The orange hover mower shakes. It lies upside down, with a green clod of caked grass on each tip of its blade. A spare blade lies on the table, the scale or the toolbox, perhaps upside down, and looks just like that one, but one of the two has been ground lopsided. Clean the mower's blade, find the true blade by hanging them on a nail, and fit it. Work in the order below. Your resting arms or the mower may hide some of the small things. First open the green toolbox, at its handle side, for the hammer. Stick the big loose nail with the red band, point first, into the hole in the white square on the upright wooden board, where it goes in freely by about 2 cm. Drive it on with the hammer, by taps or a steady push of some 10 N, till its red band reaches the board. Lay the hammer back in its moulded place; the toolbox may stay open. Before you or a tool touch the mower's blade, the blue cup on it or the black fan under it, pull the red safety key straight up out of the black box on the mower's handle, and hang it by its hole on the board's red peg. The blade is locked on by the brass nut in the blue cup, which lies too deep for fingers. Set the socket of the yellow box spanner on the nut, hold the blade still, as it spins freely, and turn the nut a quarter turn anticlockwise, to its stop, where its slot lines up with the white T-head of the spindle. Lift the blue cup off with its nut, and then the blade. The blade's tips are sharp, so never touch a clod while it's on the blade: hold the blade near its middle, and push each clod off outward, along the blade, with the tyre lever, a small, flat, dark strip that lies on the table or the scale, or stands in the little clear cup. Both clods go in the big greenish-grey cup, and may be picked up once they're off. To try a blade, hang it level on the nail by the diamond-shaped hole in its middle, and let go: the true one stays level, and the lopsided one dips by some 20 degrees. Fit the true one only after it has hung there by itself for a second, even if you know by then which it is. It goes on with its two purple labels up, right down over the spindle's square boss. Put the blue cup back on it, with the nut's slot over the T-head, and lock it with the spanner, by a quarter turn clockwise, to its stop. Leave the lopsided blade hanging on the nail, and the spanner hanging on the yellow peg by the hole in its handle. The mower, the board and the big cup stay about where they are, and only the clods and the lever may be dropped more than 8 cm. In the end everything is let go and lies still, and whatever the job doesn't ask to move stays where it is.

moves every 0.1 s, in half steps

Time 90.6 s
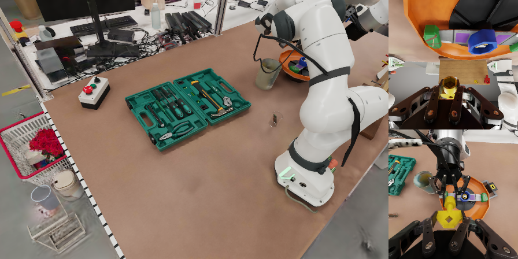C549 R672632498468590529568501573066e798522504 L668640501568539438568500573038e599572437

L500498500500500500526
L500498500500500500526
L500498500500500500526
L498502501503500501520
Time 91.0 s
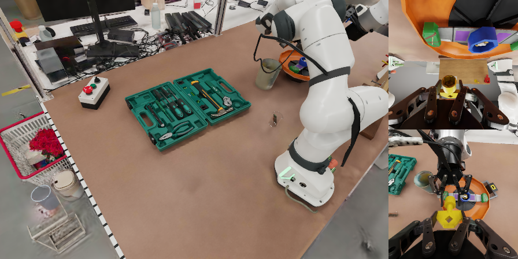C549 R672632498468590528568501574066e798522504 L668639501567539437568500573057e600572437

L496504501503500501511
L496504501
L498504501
L498504501
L498504501
L498504501
L498504501
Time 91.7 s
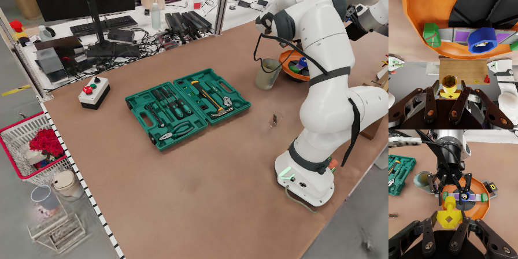C549 R672632498468590529568501573066e798522504 L668639501567540438568499573065e599571437

hold
hold
L479490518
L459478534
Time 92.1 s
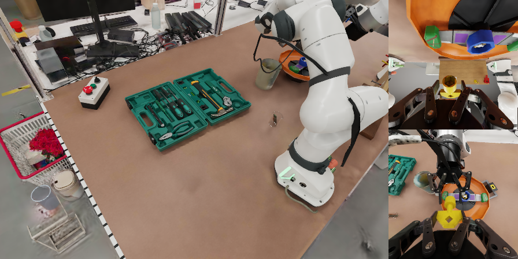C549 R672632498468590529568501573066e798522504 L666638503568540438568499573065e599571437

L437474521507508508500
L436482494516514513500
L445488467524518519500
L445492454524516519500
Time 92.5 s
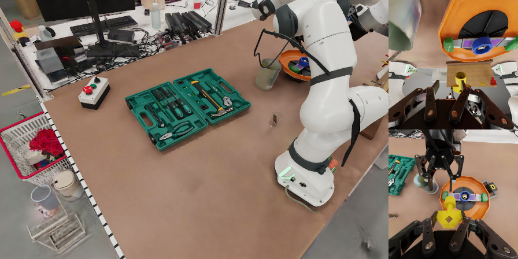C549 R672632498468590529568501573066e798522504 L653634502556555438575497566065e599566434

L463502465515510511500
R510506522495502493490 L466502466515510511500
R520510542489504487490 L456504463521514516500
R514506537489502489490 L464498466518512515500
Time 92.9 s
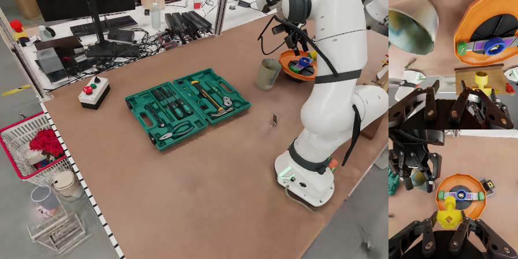C549 R674633503474593525570501572066e797521510 L644634494544568441581497558065e599550425

R514506542488500490490 L469492469515510511500
R523512549488502485490 L466508472517512511500
R525516555486502484490 L463506469518512513500
R510512556480502482490 L463492463522516513500
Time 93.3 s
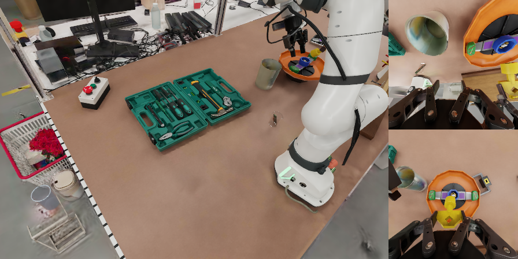C549 R678636513484598515571501570066e793520527 L637633488533578447586498550065e601538415

R507510547479502478490e473512589 L463496463524522512500
R497510537476502475490 L467504463525526510500
R480506533474502476490 L474502469524528506500
R472506523474502476490 L484502480522532502500
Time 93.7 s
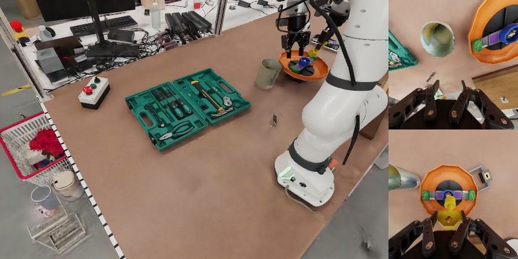C549 R677638521502600496573501568066e785526548 L630633482518588457595496531065e605528402

R472504517476500475490 L492502484519532499500
R468502518476500477490 L495502487519532499500
R471504519476500477490 L493504488521532499500
R470504518476500477490 L495502487521532499500
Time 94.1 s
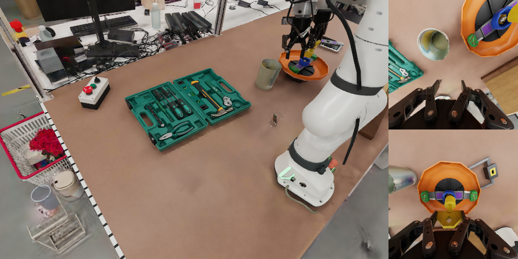C549 R672640525519596478574501568066e772539562 L629633480509594467600492505065e610523393

R470502518476500477490 L494500485518532497500
R475502514480500482490 L495502487518532497500
R481502511486500486490 L495504487520532497500
R491498503495500493490 L497502486521532499500
